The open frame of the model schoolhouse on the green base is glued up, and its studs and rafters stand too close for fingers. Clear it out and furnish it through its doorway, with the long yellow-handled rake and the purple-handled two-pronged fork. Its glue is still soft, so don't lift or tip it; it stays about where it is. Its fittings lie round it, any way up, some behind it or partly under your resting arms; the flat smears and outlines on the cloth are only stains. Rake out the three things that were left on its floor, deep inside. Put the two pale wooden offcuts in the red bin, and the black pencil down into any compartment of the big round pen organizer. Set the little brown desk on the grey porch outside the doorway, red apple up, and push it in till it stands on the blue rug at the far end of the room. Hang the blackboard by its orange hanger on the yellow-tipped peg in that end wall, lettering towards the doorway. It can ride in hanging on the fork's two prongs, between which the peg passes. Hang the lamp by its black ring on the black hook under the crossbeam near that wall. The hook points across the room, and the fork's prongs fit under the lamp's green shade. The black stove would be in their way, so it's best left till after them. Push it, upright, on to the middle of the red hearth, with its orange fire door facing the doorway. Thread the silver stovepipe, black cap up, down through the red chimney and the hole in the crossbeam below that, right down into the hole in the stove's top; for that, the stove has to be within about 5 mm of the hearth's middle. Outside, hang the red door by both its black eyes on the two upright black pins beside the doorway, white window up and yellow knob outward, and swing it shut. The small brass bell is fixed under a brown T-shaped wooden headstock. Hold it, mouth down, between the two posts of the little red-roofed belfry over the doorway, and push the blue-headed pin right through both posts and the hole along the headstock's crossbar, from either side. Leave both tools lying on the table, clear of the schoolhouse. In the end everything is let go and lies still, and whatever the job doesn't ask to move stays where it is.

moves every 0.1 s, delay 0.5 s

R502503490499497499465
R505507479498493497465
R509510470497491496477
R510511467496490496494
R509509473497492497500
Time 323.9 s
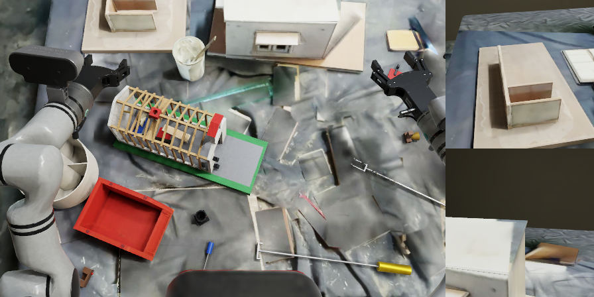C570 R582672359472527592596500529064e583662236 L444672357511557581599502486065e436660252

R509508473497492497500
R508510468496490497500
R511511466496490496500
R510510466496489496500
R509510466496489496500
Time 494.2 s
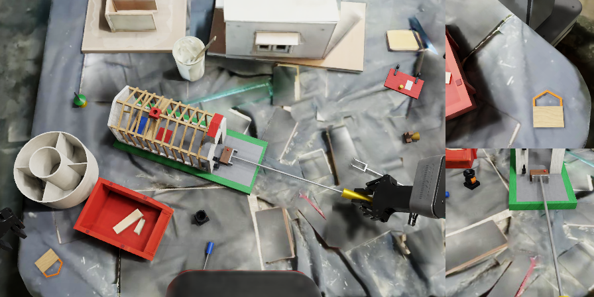C570 R566700297441578520533500594018e613640228 L403693274518597482430500429028e390581247

R493500503
R493499503
R493499502
R493500502
R493500503
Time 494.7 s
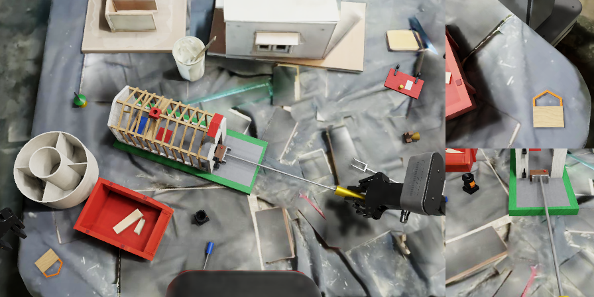C570 R563700299441578520533500594018e612641229 L403693274518597482430500429028e390581247

R492500503
R493499503
R496499501
hold
hold
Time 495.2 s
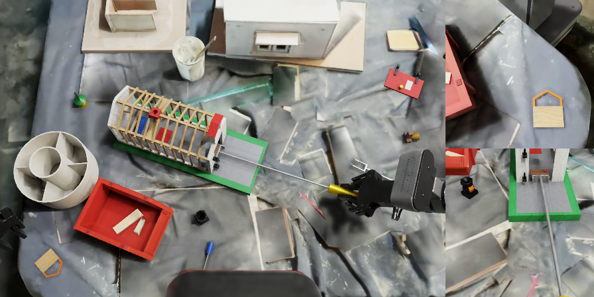C570 R560700300441578520533501594018e611642231 L403693274518597482430500429028e390581247

hold
R490500503
R480500507
R473499510
R472499510
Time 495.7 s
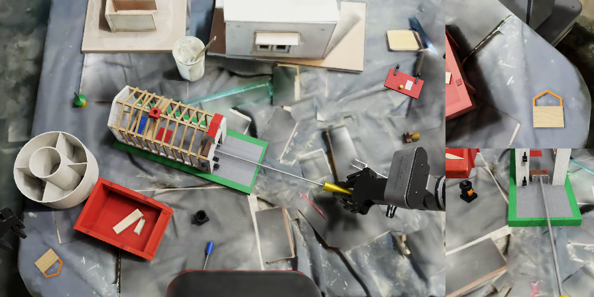C570 R558700301441578520534501594018e610643233 L403693274518597482430500429028e390581247

R471499510501499501490
R471499511
R470499511
R470499511
R470499510
R471498510
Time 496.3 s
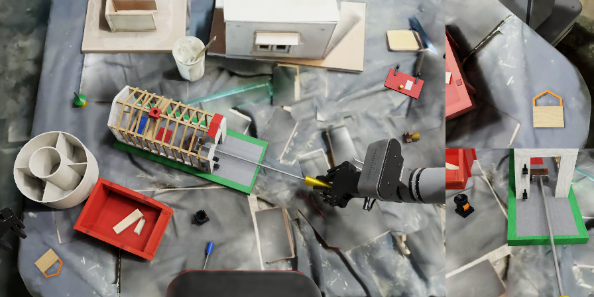C570 R546700305441578520533501594018e607645238 L403693274518597482430500429028e390581247

R482498507
R485499506
R484501506
R481499506
R490499504
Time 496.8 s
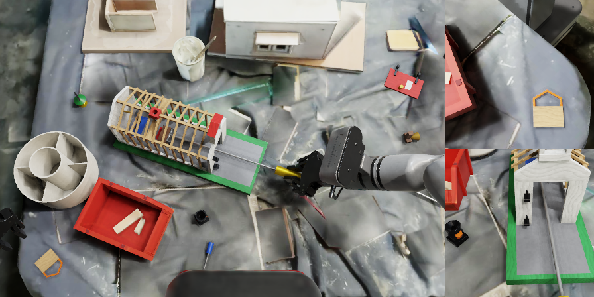C570 R530700310441578520533501594018e601648246 L403693274518597482430500429028e390581247

R492499503
R492500504
R491500503
R493500503
R494500502
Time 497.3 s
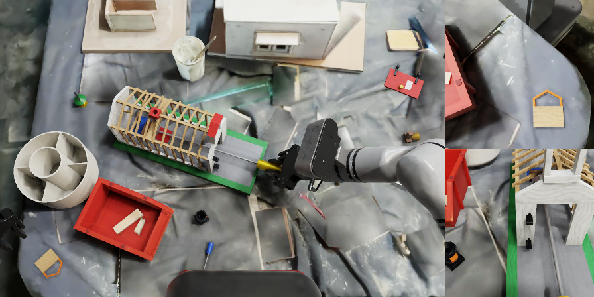C570 R524700312440578520533500594018e597649251 L403693274518597482430500429028e390581247

R493500503
R493500503
R494499502
R497499501
hold
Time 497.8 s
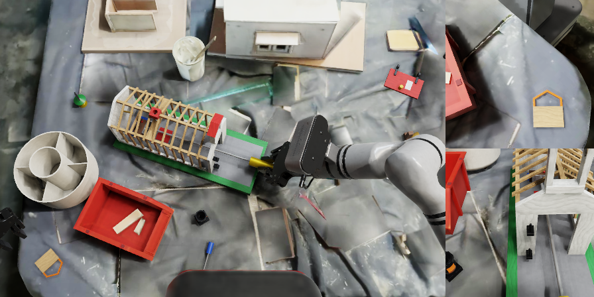C570 R520700314441578520533500594018e595650253 L403693274518597482430500429028e390581247

hold
hold
R509499497 L505507495499499500524
R518498494 L511513490499499500524
R529497491 L515519484499500499515
